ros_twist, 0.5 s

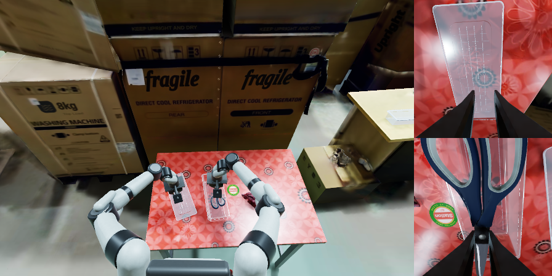R 494 -87 129, 1 -3 -100, -1 100 -3, 17. L 467 133 110, -1 0 -100, -32 95 0, 24. Camera -103 -41 1169, 68 1 -74, 1 -100 0

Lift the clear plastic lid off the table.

right_twist: {linear: {x: 0.002, y: 0.028, z: -0.003}, angular: {x: 0.01, y: 0.00, z: 0.11}}
right_gripper: {position: 0.000}
left_twist: {linear: {x: -0.001, y: 0.038, z: 0.001}, angular: {x: 0.00, y: 0.00, z: 0.05}}
left_gripper: {position: 0.023}
